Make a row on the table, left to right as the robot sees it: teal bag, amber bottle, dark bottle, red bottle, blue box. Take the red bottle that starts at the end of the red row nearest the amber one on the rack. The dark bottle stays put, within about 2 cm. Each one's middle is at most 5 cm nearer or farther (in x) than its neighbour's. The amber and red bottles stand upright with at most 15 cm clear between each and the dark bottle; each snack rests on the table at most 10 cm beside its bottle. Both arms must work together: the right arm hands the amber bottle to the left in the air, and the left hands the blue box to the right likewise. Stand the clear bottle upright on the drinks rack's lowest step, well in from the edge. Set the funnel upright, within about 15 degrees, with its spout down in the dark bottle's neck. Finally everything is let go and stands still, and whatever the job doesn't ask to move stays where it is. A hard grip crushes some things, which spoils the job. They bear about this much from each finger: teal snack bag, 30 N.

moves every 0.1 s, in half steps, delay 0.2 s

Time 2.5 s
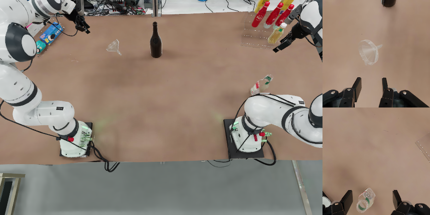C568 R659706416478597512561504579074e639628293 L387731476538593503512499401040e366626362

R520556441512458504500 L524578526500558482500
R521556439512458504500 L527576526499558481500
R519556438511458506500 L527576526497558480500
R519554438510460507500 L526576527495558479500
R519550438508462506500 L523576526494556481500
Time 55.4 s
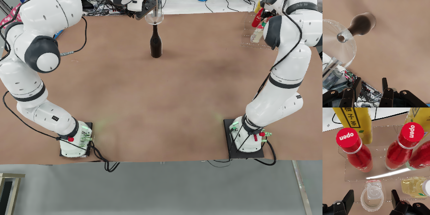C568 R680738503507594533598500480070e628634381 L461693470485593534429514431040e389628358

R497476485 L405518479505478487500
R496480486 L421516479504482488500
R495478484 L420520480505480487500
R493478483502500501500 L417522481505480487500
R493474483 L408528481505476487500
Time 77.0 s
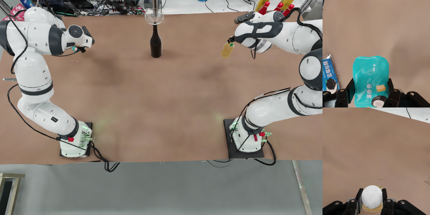C568 R609734458478588543589500546036e635617333 L353770480463583543551556435057e383637376

R424498460504486502490 L560490475500510496500
R421498461504486502490 L563490475500510496500
R421498461504486502490 L566490474500510496500
R411498460504484502490 L572490475500510496500
R425500463504488502490 L561490474500508496500
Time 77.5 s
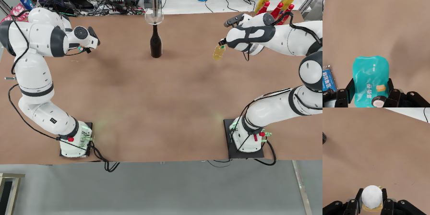C568 R595735455475588541585499553036e634617333 L363770480466583545547556432057e385636374

R422502463504488502490 L563490475499508497500
R421504465502488501490 L563490475499510497500
R413506463502486501490 L569490473499510497500
R427506471502488501490 L557490474499508497500
R424506473502488501490 L559490474498508499500
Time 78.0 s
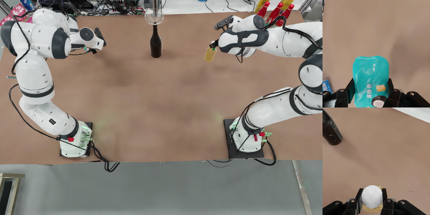C568 R580735450470587539579500561036e632617333 L375770480470583548543556429057e388636373

R419506478502488501490 L560490475500510500500
R408504476501486503490 L569488477500510500500
R421504483501488503490 L556488480500508500500
R419504482502488501490 L559488482501508498500
R416504483502486501490 L560488484501510498500
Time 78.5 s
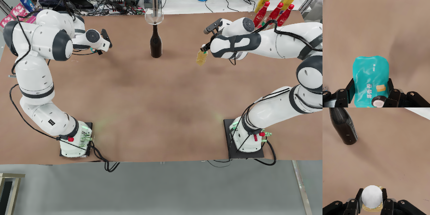C568 R565735445467587536573500568036e630617335 L387771478473583549538556427057e390636371

R407506480502486501490 L567488485501510498500
R421504483502488501490 L557488487500508500500
R417506481502488501490 L558490488500508500500
R415506482502488501490 L560490489500508500500
R407506480501486503490 L567492488501510498500
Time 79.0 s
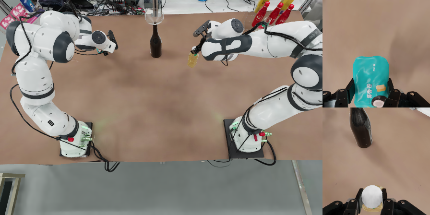C568 R550736441464587533567500574036e625618339 L397771477476583551534556424057e393636370

R421504483501488503490 L556494489500508500500
R419504482502488501490 L557498490500506500500
R416504483502486501490 L559504491500504500500
R407506478502484501490 L567510493498504499500
R422506481502486501490 L556512493
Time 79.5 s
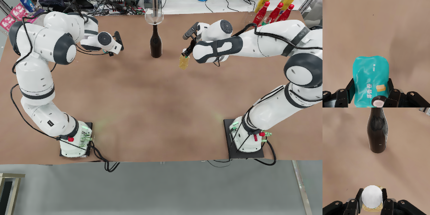C568 R535737438461587530561500579036e620619343 L408770477479583552530556423057e395636370

R417506481502486501490 L554520497
R415506482502486501490 L553524499
R407506480502484501490 L556528500500502500500
R422504481502486501490 L547526500
R418506479500486500490 L544526498
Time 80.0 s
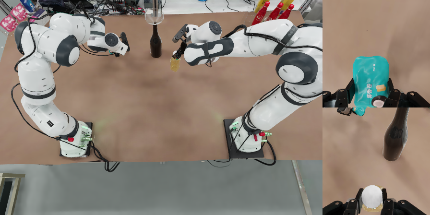C568 R518737434457587526553500585036e613621347 L420773476481583553529556422057e399638370

R417506481501486498490 L541526499
R415506480501484498490 L538524500
R429506481498486499490 L532520499
R438506481498488499490 L523522499
R449506482498490499490 L517524498
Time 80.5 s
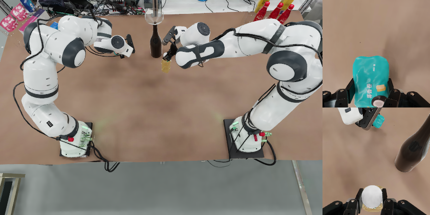C568 R506738431455586524546499589036e608623350 L426776477481583553528556422057e402641372

R455504483498490499490 L513524498
R460504481498492499490 L511522497
R466502482496492498490 L509518496
R470502484496492498490 L507514495
R474502484497492496490 L507512495
